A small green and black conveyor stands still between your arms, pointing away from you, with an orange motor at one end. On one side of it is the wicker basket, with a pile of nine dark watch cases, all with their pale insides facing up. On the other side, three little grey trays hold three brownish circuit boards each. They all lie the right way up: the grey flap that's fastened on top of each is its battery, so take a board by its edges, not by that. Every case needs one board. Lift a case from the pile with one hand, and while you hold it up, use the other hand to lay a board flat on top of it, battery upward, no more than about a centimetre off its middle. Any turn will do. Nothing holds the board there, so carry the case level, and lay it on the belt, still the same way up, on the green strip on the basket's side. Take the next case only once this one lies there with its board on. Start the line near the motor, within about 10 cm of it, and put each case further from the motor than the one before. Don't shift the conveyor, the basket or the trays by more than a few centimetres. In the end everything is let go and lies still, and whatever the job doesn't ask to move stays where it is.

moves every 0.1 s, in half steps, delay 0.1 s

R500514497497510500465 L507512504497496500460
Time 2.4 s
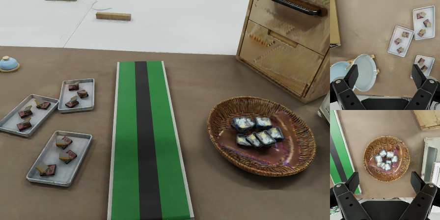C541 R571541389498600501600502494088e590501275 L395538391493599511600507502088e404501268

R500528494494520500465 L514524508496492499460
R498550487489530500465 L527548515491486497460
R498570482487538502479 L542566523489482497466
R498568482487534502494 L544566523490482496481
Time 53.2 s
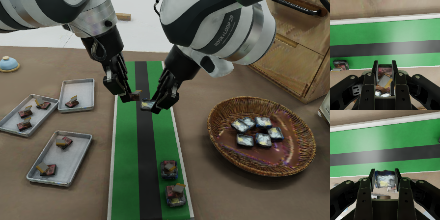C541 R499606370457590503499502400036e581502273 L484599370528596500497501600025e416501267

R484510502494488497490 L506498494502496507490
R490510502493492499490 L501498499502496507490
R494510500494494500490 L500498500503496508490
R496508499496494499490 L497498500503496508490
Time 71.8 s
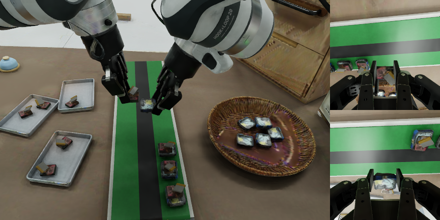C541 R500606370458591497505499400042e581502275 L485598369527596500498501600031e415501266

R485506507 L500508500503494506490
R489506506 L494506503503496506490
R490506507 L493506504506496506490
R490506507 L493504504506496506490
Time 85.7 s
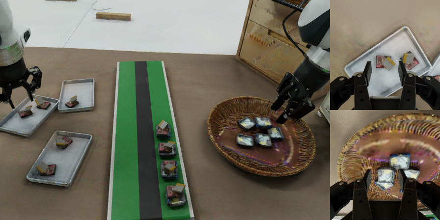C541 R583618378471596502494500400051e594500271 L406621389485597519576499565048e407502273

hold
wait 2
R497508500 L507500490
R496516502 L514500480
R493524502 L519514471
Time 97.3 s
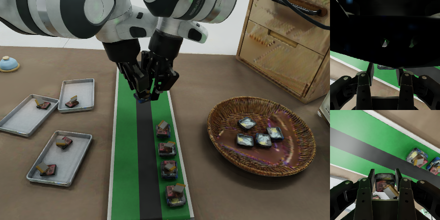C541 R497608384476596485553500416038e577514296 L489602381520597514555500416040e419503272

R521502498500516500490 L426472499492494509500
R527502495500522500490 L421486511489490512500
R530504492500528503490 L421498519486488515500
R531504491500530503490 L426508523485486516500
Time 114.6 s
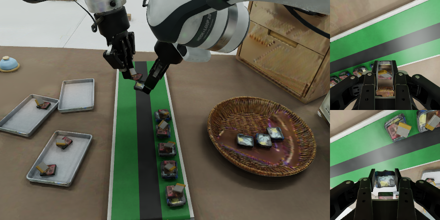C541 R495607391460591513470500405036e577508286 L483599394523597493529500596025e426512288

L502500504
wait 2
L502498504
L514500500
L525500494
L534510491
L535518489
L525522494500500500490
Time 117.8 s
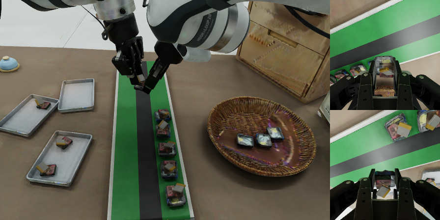C541 R495607391460591513471501404036e577508286 L488601393524597494530499596034e427513288

R547516520499456501490 L443478485499534501500
R562528528496452502490 L437488473497544503500
R553528528494460503490 L448494473497540503500
R535548525494460503490 L448502467499546504500
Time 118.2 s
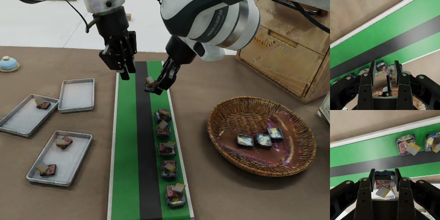C541 R505610394460591507490503401036e580509290 L481598392524597491543498590034e425511287

R517564517493456504490 L447508463499552504500
R500568508493466504490 L442514456497558506500
R494568506493478504490 L438516455497560506500
R492550506494486503490 L437516454499562504500
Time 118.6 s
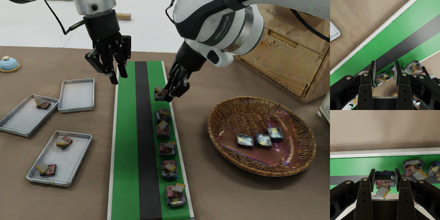C541 R509620396459591499505502400036e581513296 L475600388520597486564498577034e423510285

R492532506497492503490 L437516454499562504500
R492514509497494503490 L438516452497564503500
R493502510 L438514452497564503500
R493500510 L438514452497564503500
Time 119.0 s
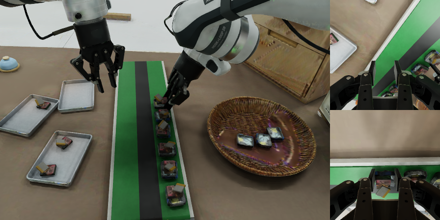C541 R508624395459591497508500400036e581516299 L468603382515597482583498556034e421508283

R495500509 L438516452497562503500
R496500507 L439516453497562503500
R496500507 L439518453499562504500
R496500504499498501514 L439518453499562504500
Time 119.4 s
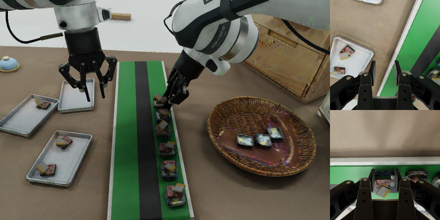C541 R508624396459591497508501400036e581516299 L461607376509597478596498529034e419507281

R496500502499498501509 L439520456497562503500
R501486499497498500509 L441524461497562503500
R503472497497498500506 L442526465499562501500
R515444495499490499505 L447530469501562501500
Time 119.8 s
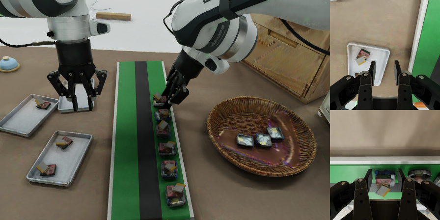C541 R507623397458591496509500400045e581516300 L454611370501597475600499501034e418505278

R528424494500482500507 L450534472501562501500
R553418484500468500507 L453538474501562501500
R573420478501458499500 L454540476501562501500
R562446479500468497500 L464526485501546501500
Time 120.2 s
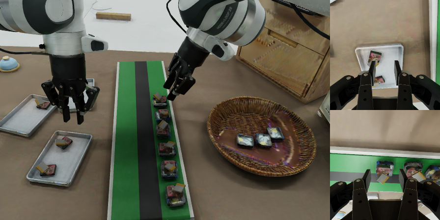C541 R512613397458590490523500403052e583515299 L448618365494597477596499472034e417504276

R569466477501466496500 L469524490501538501500
R577480471501460496500 L470522494501536501500
R562490476501468496500 L474514498501528501500
R573492475503466494500 L479506502501520501500
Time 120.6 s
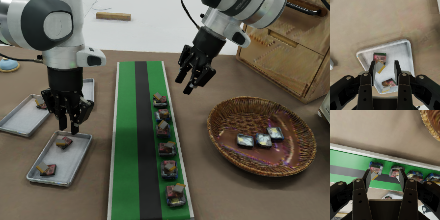C541 R521609395459590483540501408052e587514298 L446622362491597478590499457034e416504275

R583494471503460494500 L483498506501512501500
R566496474501468493500 L485492507501508501500
R574494474501466493500 L486492509501508501500
R583496471501460493500 L486492509501508501500
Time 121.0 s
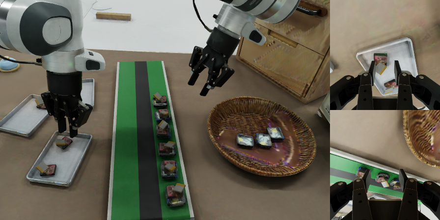C541 R531609392463590476555501417052e589514298 L445623362490597479589499454034e416504275

R566496477503468494500 L489494506
R574498477503466494500 L493496504
R583498474503460494500
R569498477501468493500
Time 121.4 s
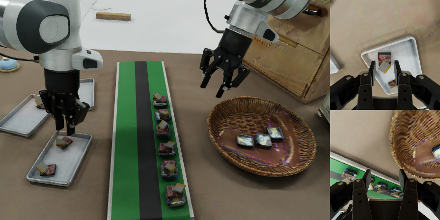C541 R541609389468590470570501429052e592514298 L443622363489597480588500452034e416503274

R576498478501464493500
R584498475503460494500
R567498481503468494500
R574498480503466494500
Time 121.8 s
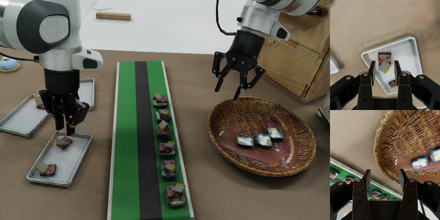C541 R551609386473590465582502443052e594514298 L444622363489597480588500452034e416503274

R586500477501460493500
R569498480501468493500
R576502478501464493500
R584506478503460494500
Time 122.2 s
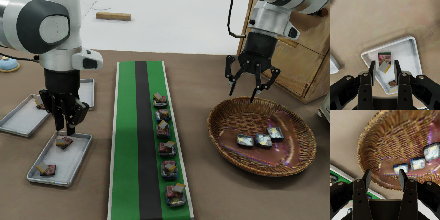C541 R561610384480590461591502458052e596514298 L444622363489597480588500452034e416503274

R570504481503468494500
R574514480503466494500
R577520477501462493500
R567522476503468491500
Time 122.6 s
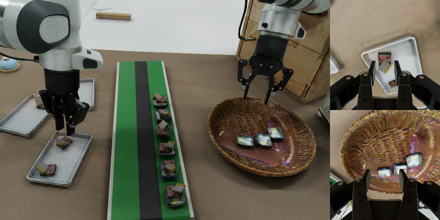C541 R570611382487590459597503476052e597514298 L444622363489597480588500452034e416503274

R557528477501470493500
R550532479501472493500
R548534482503474491500
R543532486504478493500
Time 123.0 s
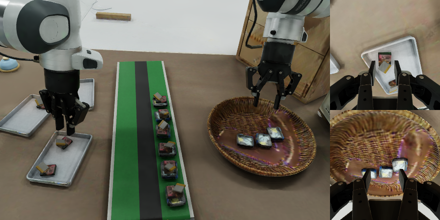C541 R577614380493590457599503490052e598514298 L444622363489597480588500452034e416503274

R537530491504482493500
R528522496506488494500
R525522499508488494500
R524522501508488494500
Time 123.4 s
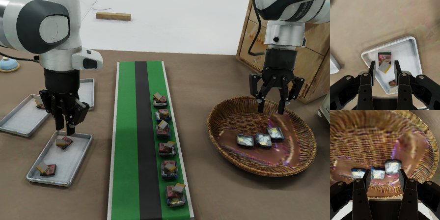C541 R580617378496589455600503498052e598514298 L444622363489597480588500452034e416503274

R525524499508486494500
R525526499507486493500
R524526501507486493500
R520522502507490493500
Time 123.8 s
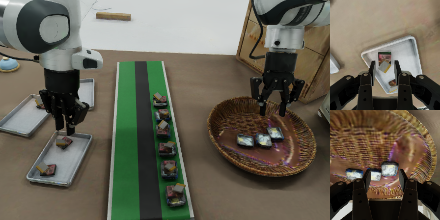C541 R581619378499589455600503504052e598514298 L444622363489597480588500452034e416503274

R517516502508494494500
R514512502508496494500
R513510504508496494500
R514508502508498494500
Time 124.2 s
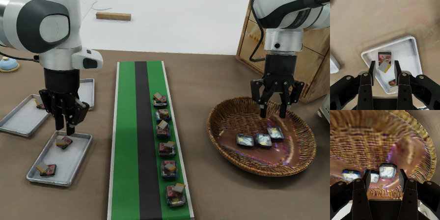C541 R582620378500589455600503506052e598515299 L444622363489597480588500452034e416504274

R514508502507498493500
R511506500506498494500
R508500497504500496500
R506496497
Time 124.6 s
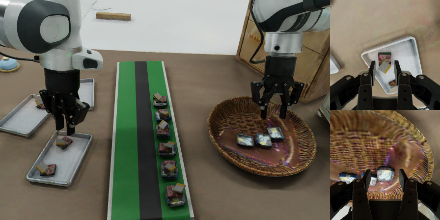C541 R583622379502590457600501507052e598514298 L444622363489597479588500452034e416504275

R503494497
R500494497
hold
hold
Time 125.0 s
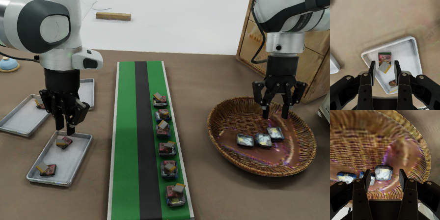C541 R584621378503591458600500507052e598513297 L443622363489597479588500452034e416504275

hold
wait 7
R499510499 L500508497
R498516496 L498518496
R500524492 L497528494
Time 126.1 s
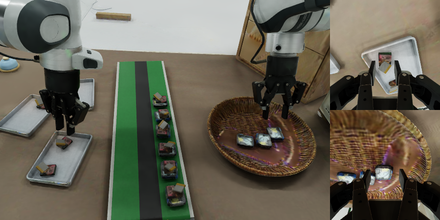C541 R584621378503591458600500507052e598513297 L443622363489597479588500452034e416504275

R500530489 L497538492
R501532487 L497540492
R501532487 L496540493
R503528489 L498534496
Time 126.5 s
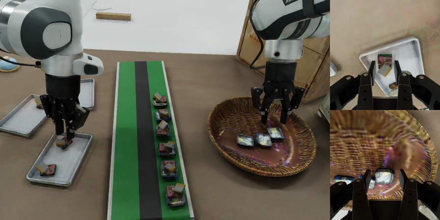C541 R583626376503591458600500507052e598513297 L443627362488597477588500452034e417504276

R503524489 L498526496
R503514491 L499518499
R501508496 L500512500
R501502499 L501510501
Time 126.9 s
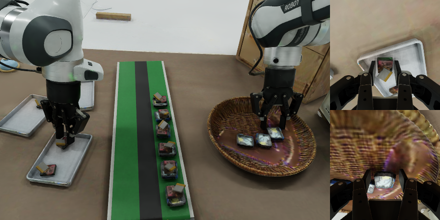C541 R583628375503591458600500507052e598514297 L442629361488597477588500452034e417505277

L501510501
L501510501
L500508497
L500504497
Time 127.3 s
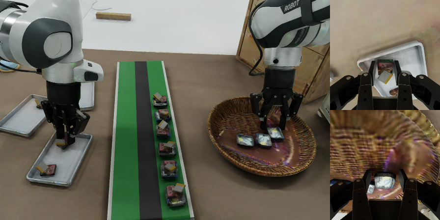C541 R583629375503591458600500507052e598514297 L443630362488597479588500452034e417505277

hold
R503500500500500500460 L500496497500500500466
R503500500500500500460 L500496497500500500466
R503500500500500500460 L500496497500500500466
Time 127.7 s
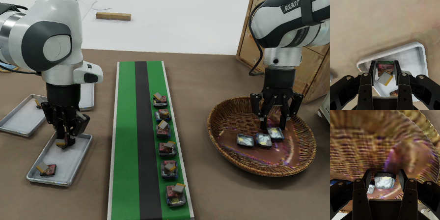C541 R583629375503591458600500506038e598514297 L443630362489597479588500452025e417505277

R501500499500500500462 L500498497500500500475
R500500500500500500463 L500498497500500500475
R500500500500500500463 L501496499500500500475
hold
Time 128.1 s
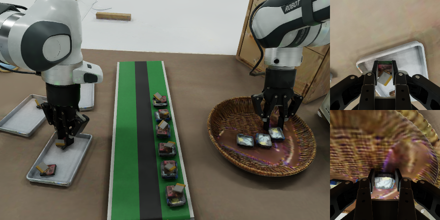C541 R584629375502591458600500506038e598514297 L443630362489597479588500452025e417505277

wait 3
R499486499 L500486497
R499470499 L500472497
R497442500500508500490 L500450497499492499490
R494414500499516499490 L498430496497482500490
